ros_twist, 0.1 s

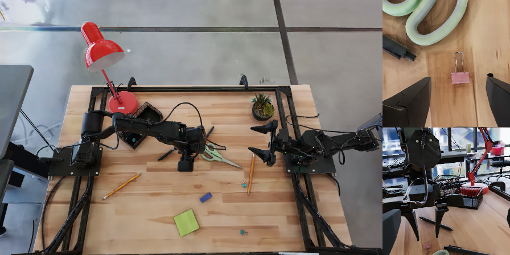R 30 -220 192, 24 97 1, 97 -24 -7, 80. L 20 3 36, -4 -33 -94, -99 10 1, 39. Camera -305 23 1026, 42 -2 -91, -2 -100 1

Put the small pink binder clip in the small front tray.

right_twist: {linear: {x: 0.000, y: 0.000, z: 0.000}, angular: {x: 0.00, y: 0.00, z: 0.00}}
right_gripper: {position: 0.080}
left_twist: {linear: {x: -0.004, y: -0.008, z: -0.018}, angular: {x: 0.01, y: -0.01, z: 0.15}}
left_gripper: {position: 0.040}
